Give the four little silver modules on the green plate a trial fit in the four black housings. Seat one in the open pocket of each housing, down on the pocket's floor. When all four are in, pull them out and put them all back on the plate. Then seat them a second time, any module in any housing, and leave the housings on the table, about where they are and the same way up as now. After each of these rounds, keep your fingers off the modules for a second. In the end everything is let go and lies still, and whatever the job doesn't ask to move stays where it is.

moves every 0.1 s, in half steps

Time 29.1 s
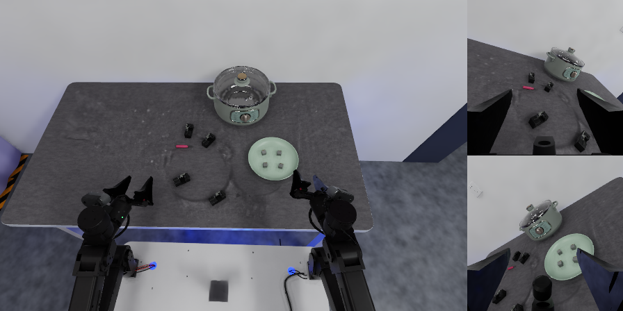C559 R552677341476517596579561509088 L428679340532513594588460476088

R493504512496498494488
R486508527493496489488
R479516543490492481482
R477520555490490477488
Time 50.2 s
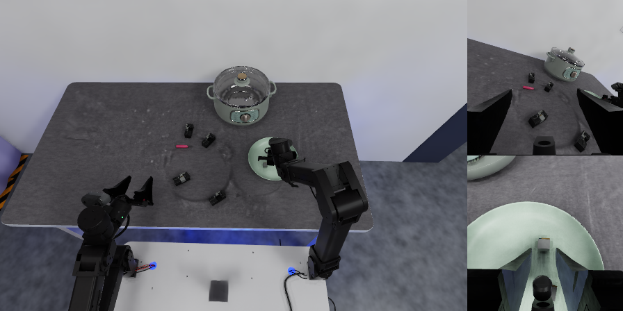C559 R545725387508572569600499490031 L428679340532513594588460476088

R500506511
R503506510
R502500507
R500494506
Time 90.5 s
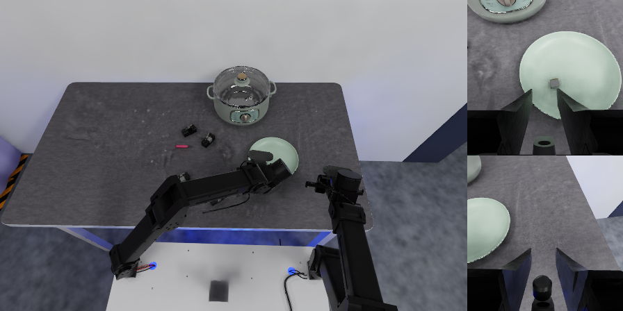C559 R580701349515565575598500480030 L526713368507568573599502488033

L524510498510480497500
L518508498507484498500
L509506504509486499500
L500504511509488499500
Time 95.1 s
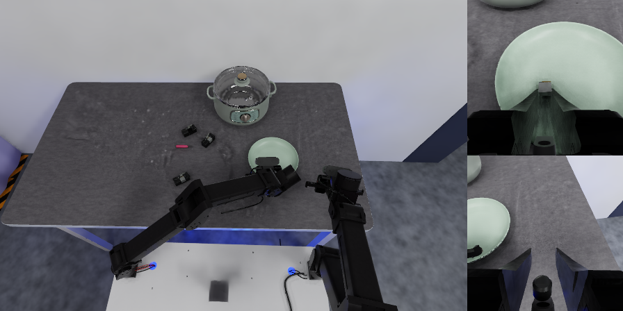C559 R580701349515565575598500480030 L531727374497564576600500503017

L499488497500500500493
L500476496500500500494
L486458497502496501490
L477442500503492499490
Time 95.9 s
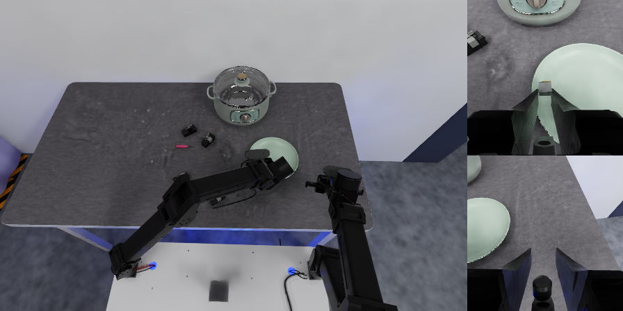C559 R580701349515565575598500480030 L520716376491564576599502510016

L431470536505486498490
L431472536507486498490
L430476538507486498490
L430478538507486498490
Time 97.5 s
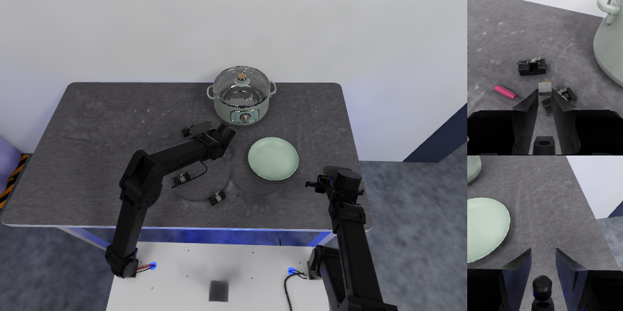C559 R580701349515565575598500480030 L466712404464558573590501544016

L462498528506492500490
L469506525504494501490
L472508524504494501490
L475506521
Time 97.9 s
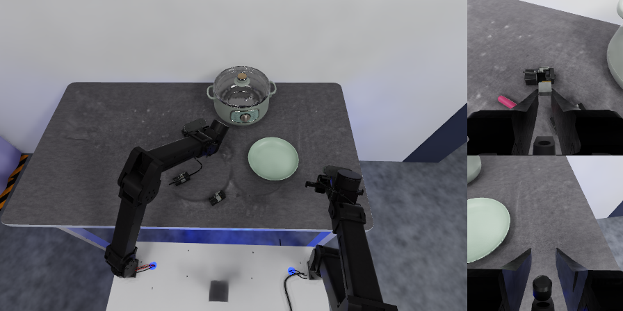C559 R580701349515565575598500480030 L460714408461557572588500548016

L476504519
L483504517502496501490
L485506516
L489506513
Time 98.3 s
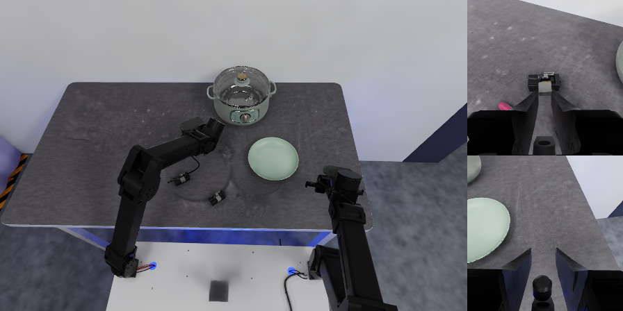C559 R580701349515565575598500480030 L457715410459557571587500549016

L491506514502496501490
L493506512
L491506512
L491506512
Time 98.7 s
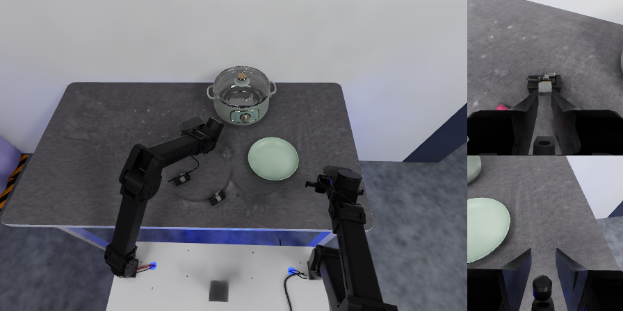C559 R580701349515565575598500480030 L456717412458557571586501550016

L493504512
L495502509
L498498506
L499496504
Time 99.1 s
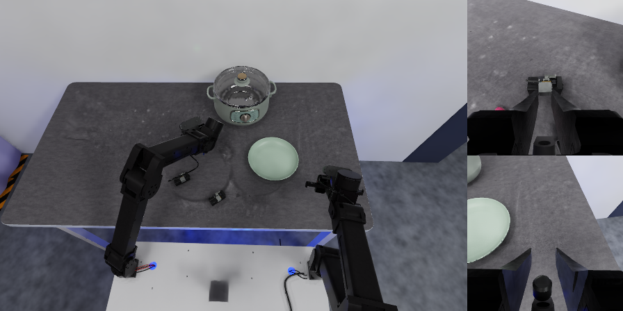C559 R580701349515565575598500480030 L455718413458556571586500551016

L499498504
L499498504
L499496504
L499498504
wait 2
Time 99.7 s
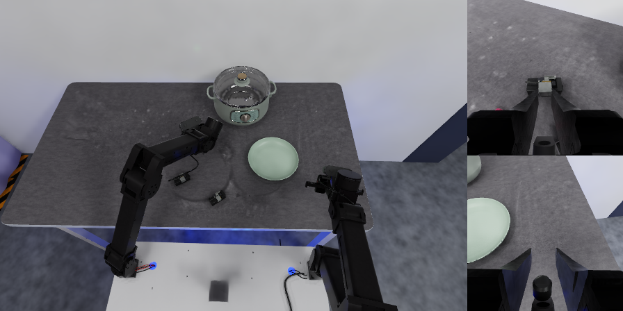C559 R580701349515565575598500480030 L455718413458556571586500551016

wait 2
L497502507
L494506515
L492514514500502500490
L496520511
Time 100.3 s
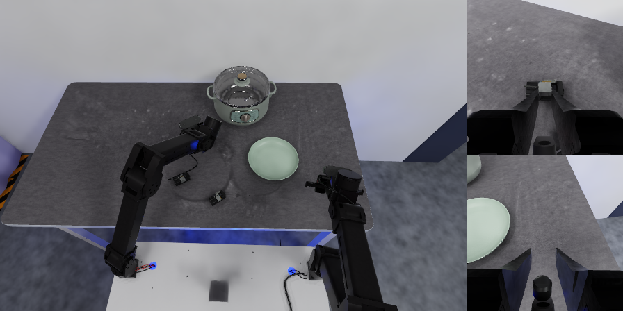C559 R580701349515565575598500480030 L454719415458556571586500551016

L500516504
L503514503
L501512503
L501516503
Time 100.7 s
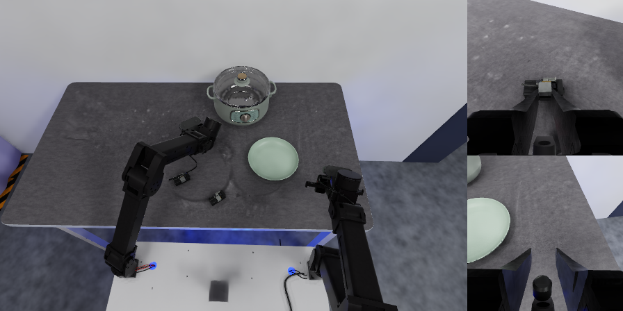C559 R580701349515565575598500480030 L454722416458556572586500550016

L499516504
L501516503
L502516501
L502512501
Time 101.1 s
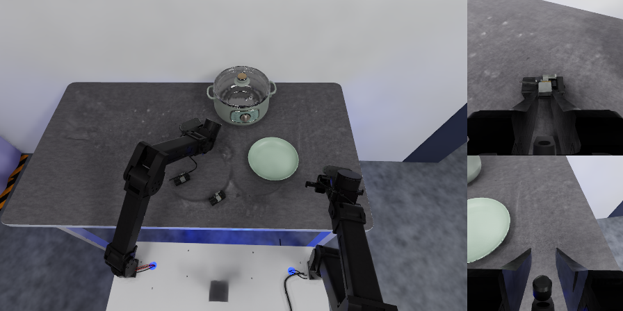C559 R580701349515565575598500480030 L454724417458556572586500550016

L502506501
L501504498
hold
hold
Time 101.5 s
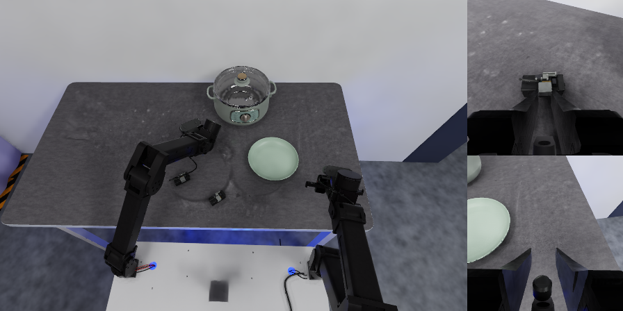C559 R580701349515565575598500480030 L454725417458556572586500550016

hold
hold
L502500501500502500517
L502502501500502500517
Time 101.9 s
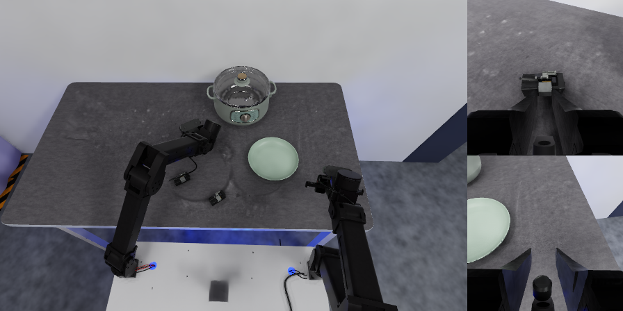C559 R580701349515565575598500480030 L454725417458556572587500550019

L500500500500500500513
hold
hold
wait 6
L501496496495500496500
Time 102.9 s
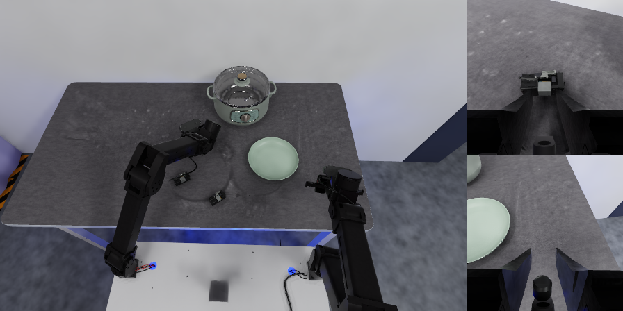C559 R580701349515565575598500480030 L454725416459556572587501550032

L505494493489500494500
L509498488483500489500
L512502485480500486500
L508506486485500490474
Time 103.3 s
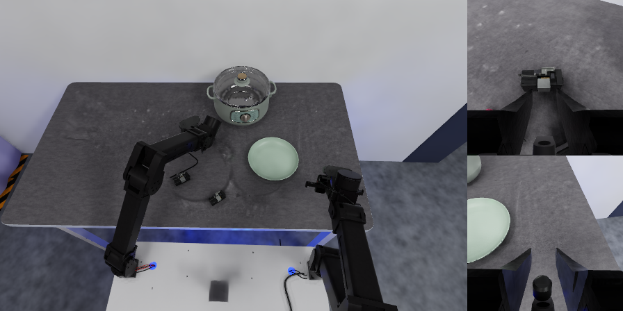C559 R580701349515565575598500480030 L455725415462565566587501550026

L504504491491500495474
L503502497497502497485
hold
hold
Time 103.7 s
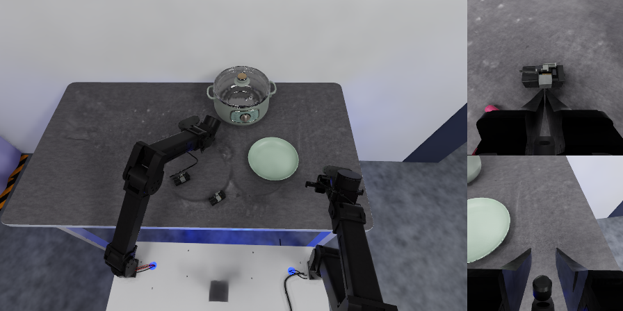C559 R580701349515565575598500480030 L455725414462567564587501550002

hold
hold
L502506501
L500512500
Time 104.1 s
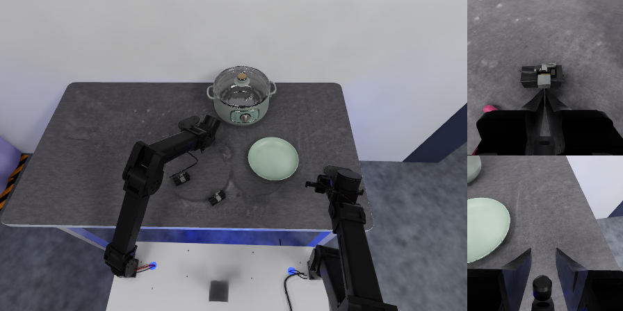C559 R580701349515565575598500480030 L455725414463567565587500550002

L496514505
L495514509
L494512511
L495508509
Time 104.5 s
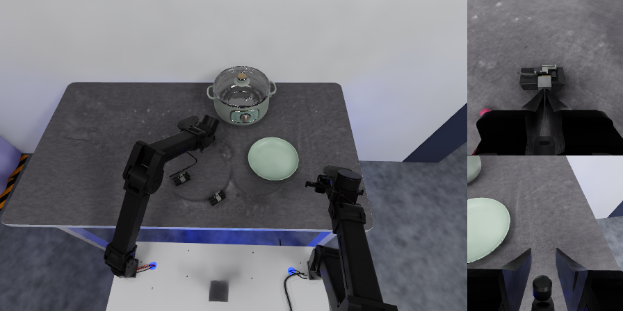C559 R580701349515565575598500480030 L454726416463567565587499550002

L498506506
L499506504
L500508500
L498508499
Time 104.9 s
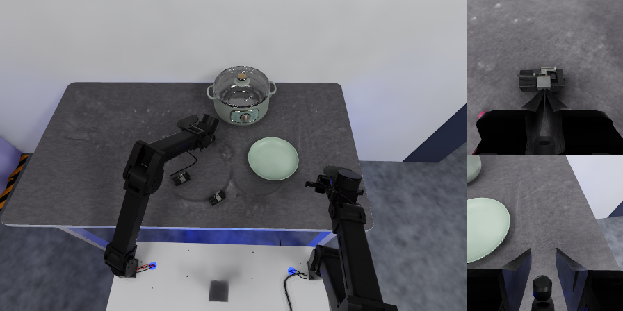C559 R580701349515565575598500480030 L454726416464567565587499550002

L498506499
L498506499
L500506500
hold
hold
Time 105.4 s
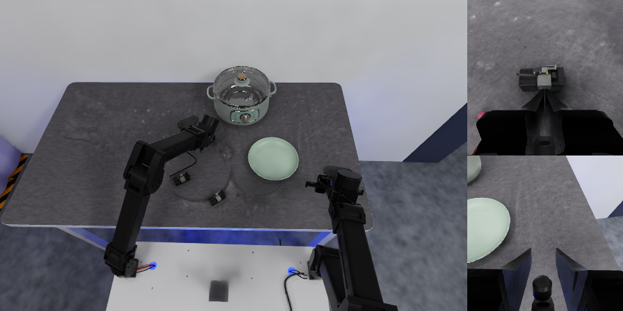C559 R580701349515565575598500480031 L454727416463567565587500550002

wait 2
L504496495
L507492488
L506486489498498499500
L505478493
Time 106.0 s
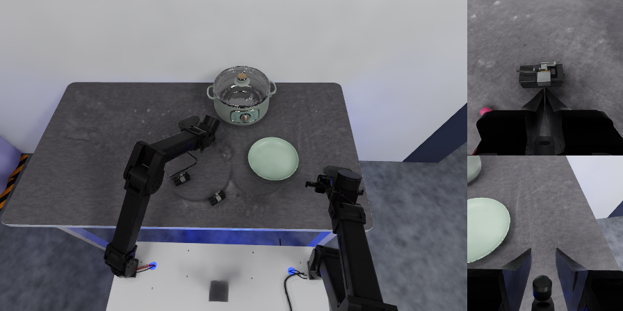C559 R580701349515565575598500480031 L455727415463568564587501549002

L497464503495494496531
L493454508491492495531
L493468506493494497519
L493496495494498500500
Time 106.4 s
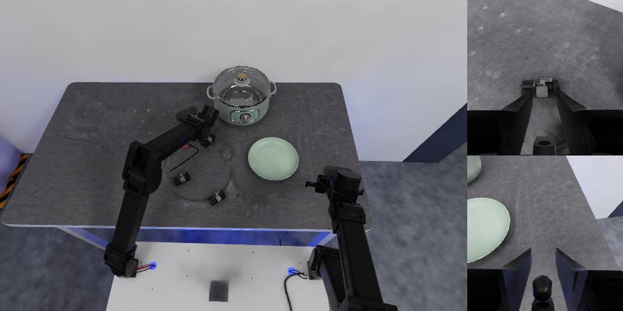C559 R580701349515565575598500480031 L454719417463570562586499552031

L497512490
L500506494
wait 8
L499504502
L498510506500498500500
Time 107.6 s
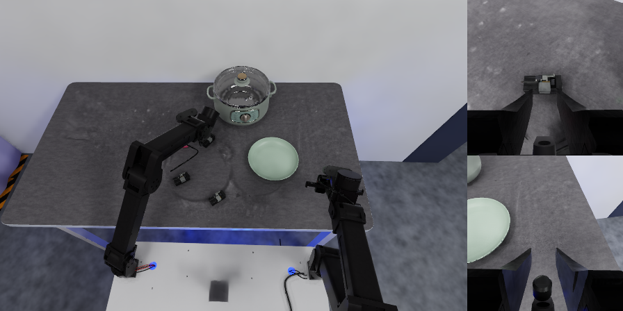C559 R580701349515565575598500480031 L454720416463571560586500552031

L497516507
L493520506500496500500
L494516504
L493514506
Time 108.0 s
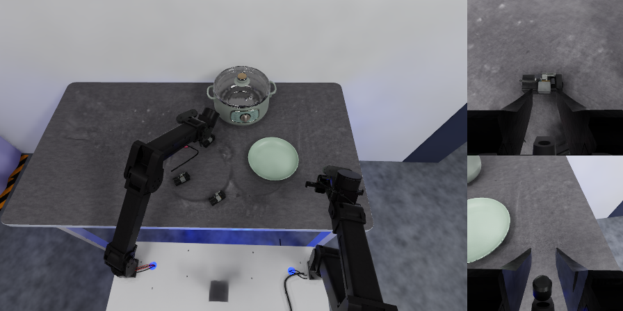C559 R580701349515565575598500480031 L454722417463571560585500553031

L495516507
L495514507
L494510504
L497506503
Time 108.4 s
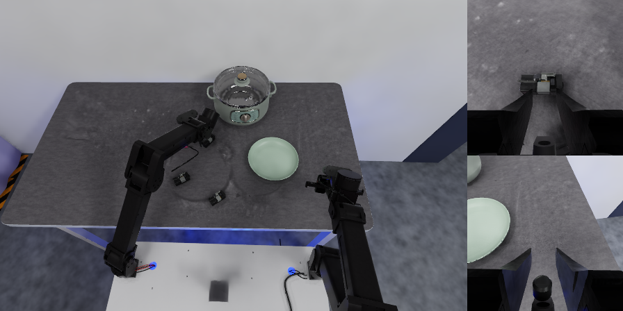C559 R580701349515565575598500480031 L454724417463571560585500553031

L497506503
L497506503
L497506503
L497504501
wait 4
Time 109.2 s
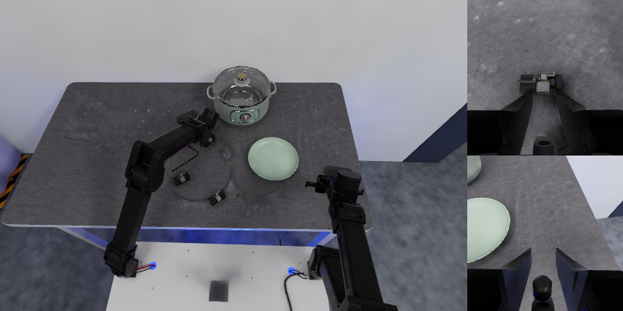C559 R580701349515565575598500480031 L454724418463571560585500553031

L497500501499500502478
L498500499499500502478
L498502499499500502487
L499502497500500500494
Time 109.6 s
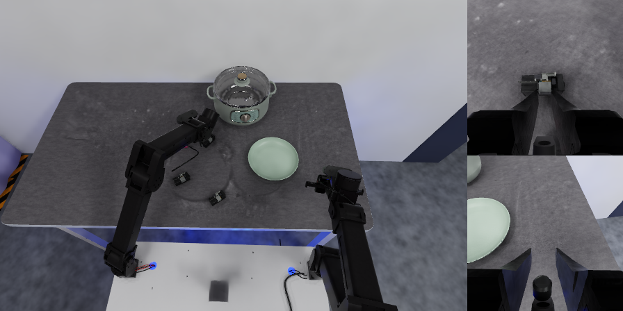C559 R580701349515565575598500480031 L454724418462570560585500553016

L499500497500500500494
L499502497498500499494
L499486497
L500472496
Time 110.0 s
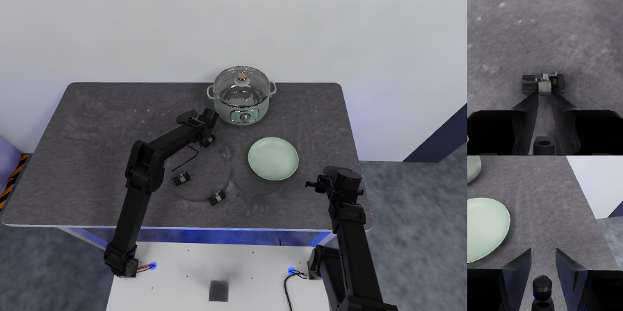C559 R580701349515565575598500480031 L453724418462571560584501554016

L505452498
L509434499503504499490
L526434488503510499490
L542444479503516499490
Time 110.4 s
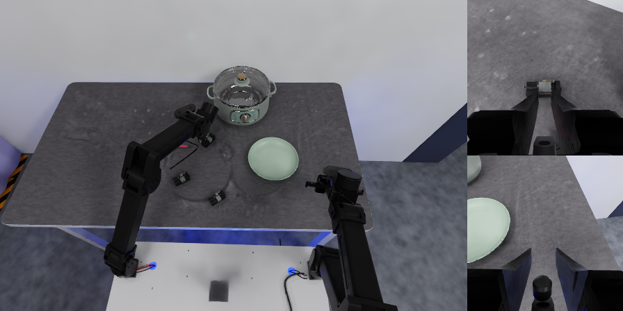C559 R580701349515565575598500480031 L454714416463571560585501552016

L561460469501520498490
L570468467501522498490
L573476466501520498490
L573478466503520499490
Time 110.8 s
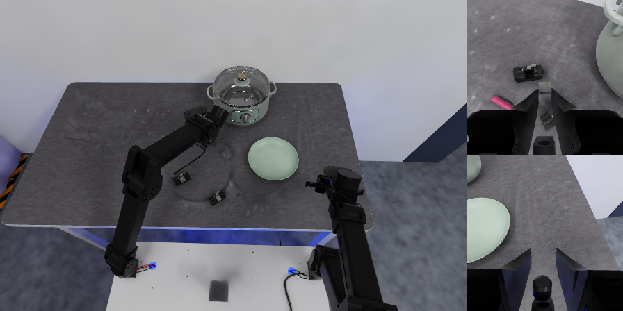C559 R580701349515565575598500480031 L465710411469571563591501542016

L571482465503520499490
L571482465503520497490
L572484467503520497490
L575486466501520496490
